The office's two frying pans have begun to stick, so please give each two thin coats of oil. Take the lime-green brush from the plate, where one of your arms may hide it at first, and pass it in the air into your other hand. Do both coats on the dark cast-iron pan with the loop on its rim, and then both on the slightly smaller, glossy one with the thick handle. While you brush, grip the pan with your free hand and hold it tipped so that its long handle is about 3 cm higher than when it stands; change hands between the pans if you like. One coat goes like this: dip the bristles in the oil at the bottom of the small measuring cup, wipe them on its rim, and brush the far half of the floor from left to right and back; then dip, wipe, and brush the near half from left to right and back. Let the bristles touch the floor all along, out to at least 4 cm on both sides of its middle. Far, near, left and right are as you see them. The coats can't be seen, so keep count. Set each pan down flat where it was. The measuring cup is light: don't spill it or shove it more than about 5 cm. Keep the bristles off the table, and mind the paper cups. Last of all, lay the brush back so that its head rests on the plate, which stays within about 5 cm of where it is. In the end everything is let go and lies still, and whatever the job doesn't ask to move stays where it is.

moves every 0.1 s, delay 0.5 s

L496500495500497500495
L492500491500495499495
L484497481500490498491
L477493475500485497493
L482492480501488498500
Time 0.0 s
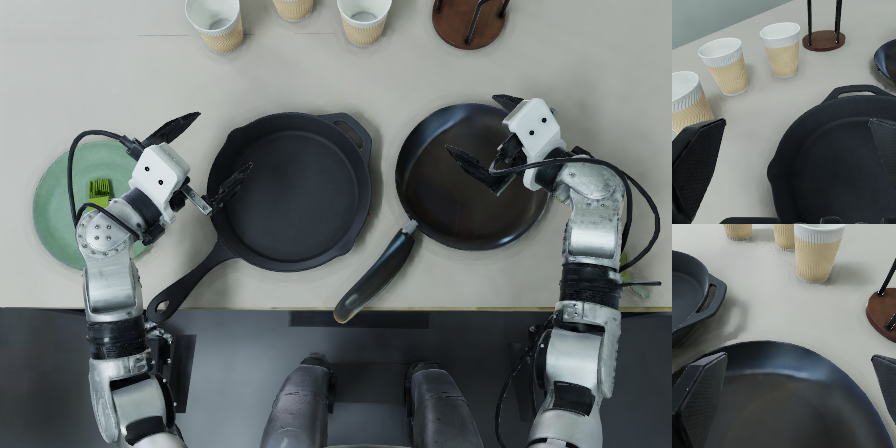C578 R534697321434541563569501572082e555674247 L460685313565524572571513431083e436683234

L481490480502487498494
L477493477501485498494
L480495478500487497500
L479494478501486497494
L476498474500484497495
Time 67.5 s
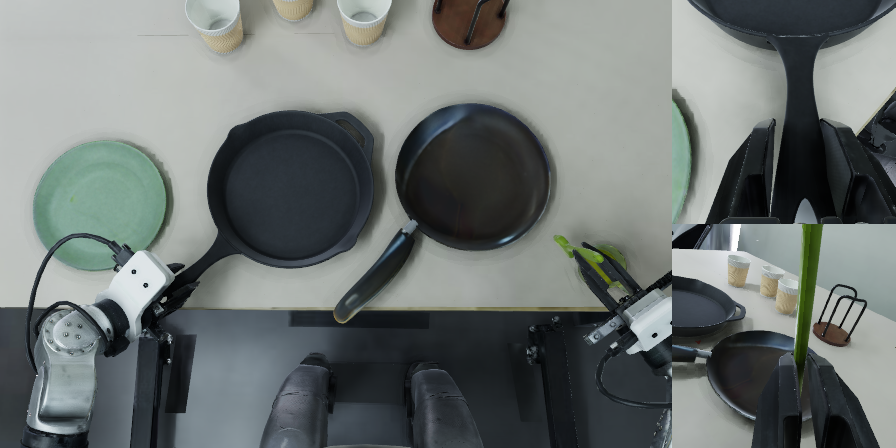C578 R559676278443509582578477558006e569679197 L447703275552569550569500428025e422671208

R516499496
R515499496
R515499496499502500496
R514499496
R514498496
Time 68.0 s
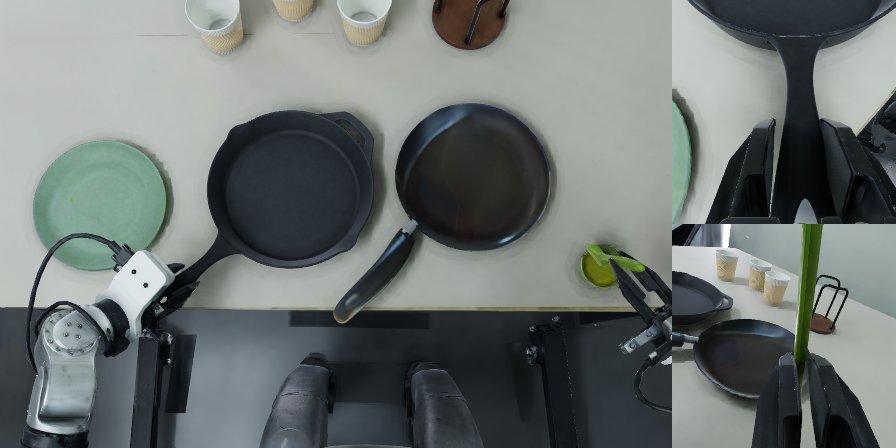C578 R568678276446509583581478555006e570678197 L447703275552569550569500428025e422671208

R512498496499502499496
R510498496
R507499497
R506499497
R506499497
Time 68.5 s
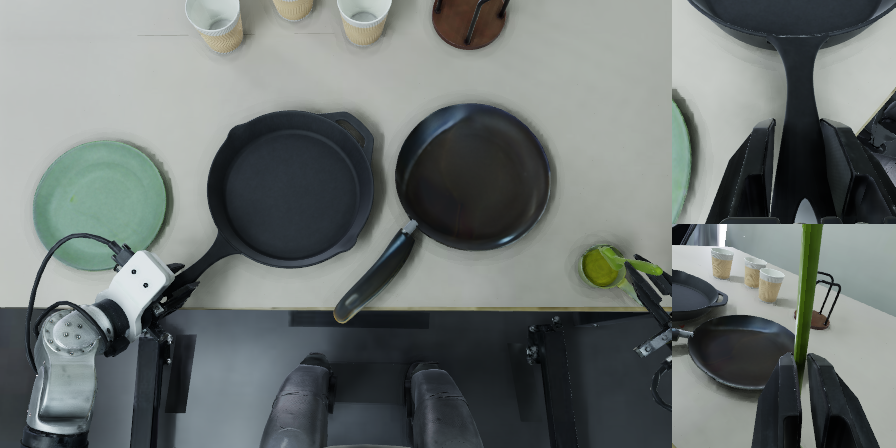C578 R572678275446509584581478554006e571678198 L447703275552569550569500428025e422671208

R505499497
R504499498
R503499499
hold
hold
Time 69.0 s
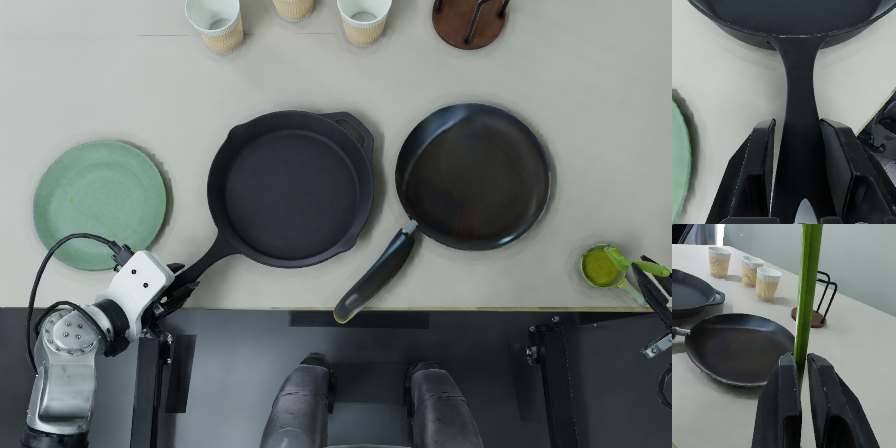C578 R573678275447510584581478554006e571677198 L447703275552569550569500428025e422671208

hold
hold
R500509500
R500519500
R499529501
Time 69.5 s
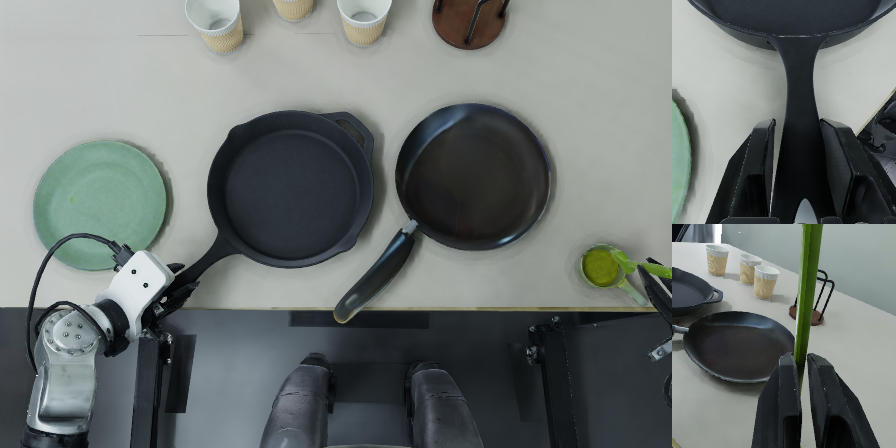C578 R574677274448510585582478553006e571677198 L447703275552569550569500428025e422671208

R499534501
R496526499
R493518496
R491509495
R490505496
R490500496
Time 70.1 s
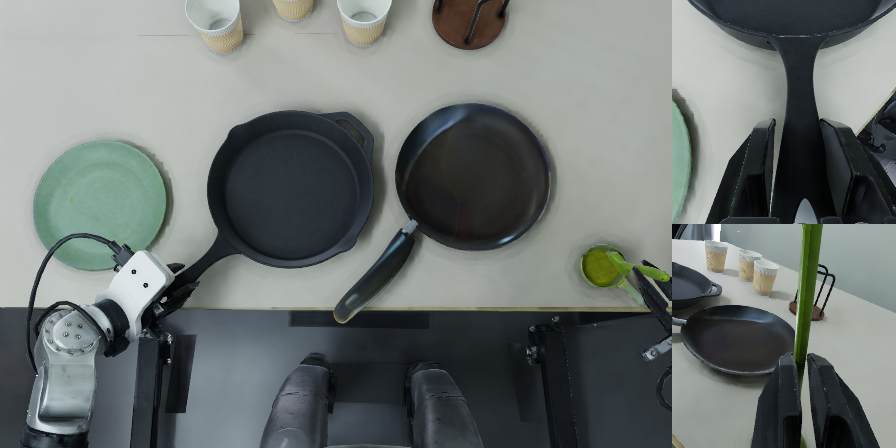C578 R575684274448509585582478553006e569679198 L447703275552569550569500428025e422671208

R489496496
R489493496
R490491496
R491491496
R491492496
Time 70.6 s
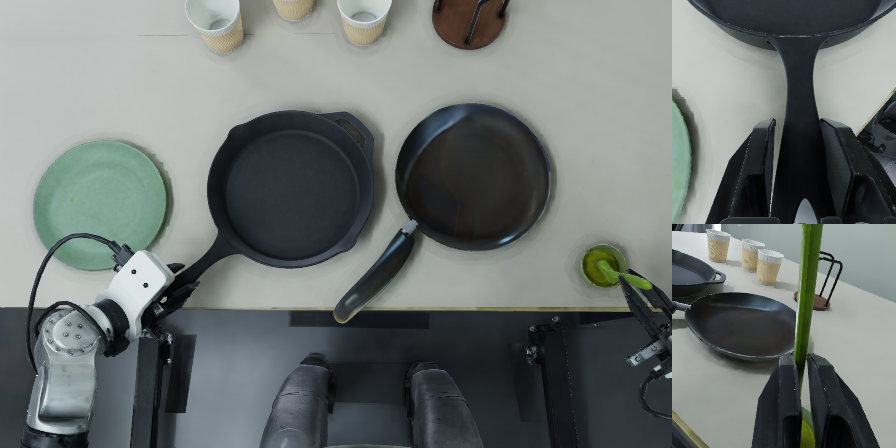C578 R573688272448511585582478553006e567681197 L447703275552569550569500428025e422671208

R492493496
R492494496
R493494497
R494494498
R496493498
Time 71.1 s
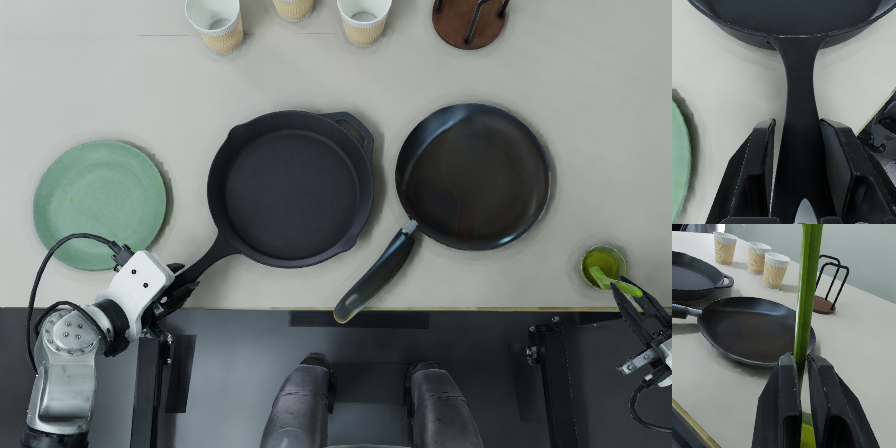C578 R569685270448511585582477553006e567680193 L447703275552569550569500428025e422671208

R497492499
R494483500
R490474501
R476477503500497501496
R465485505500495502496
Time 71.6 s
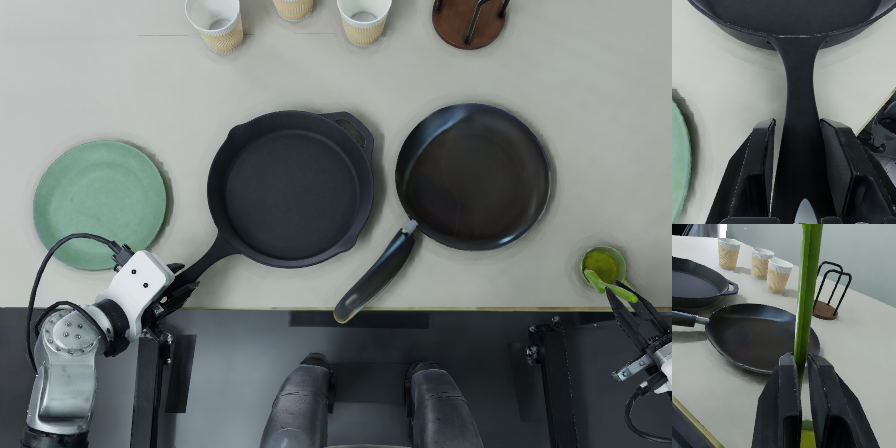C578 R567682269448511585582477553006e567678190 L447703275552569550569500428025e422671208

R465492506500495501496
R462498506499495501496
R460500506499495501496
R456502506499494501496
R468503504499496500496
